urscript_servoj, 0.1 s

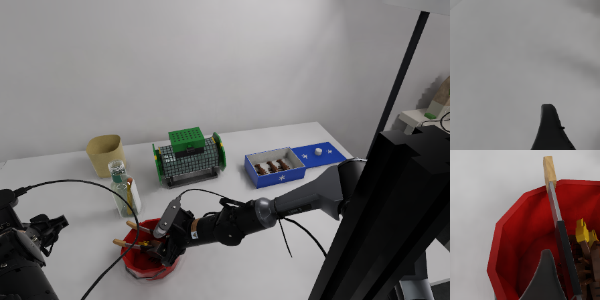R joints 63 115 -72 7 -7 -7, 247 198 93, 37 74 -56, 89 -45 -1, 61. L joints 35 40 -40 -8 41 7, 203 417 245, 68 40 -61, 51 -86 0, 44. Camera -143 116 650, 78 -18 -60, -22 -98 0
servoj([1.1016, 2.0048, -1.2530, 0.1142, -0.1275, -0.1146]) # right
rq_move(100) # right
servoj([0.6186, 0.7024, -0.6915, -0.1382, 0.7144, 0.1241]) # left
rq_move(144) # left

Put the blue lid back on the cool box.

servoj([1.0940, 1.9241, -1.2875, 0.2059, -0.0320, -0.2028]) # right
rq_move(96) # right
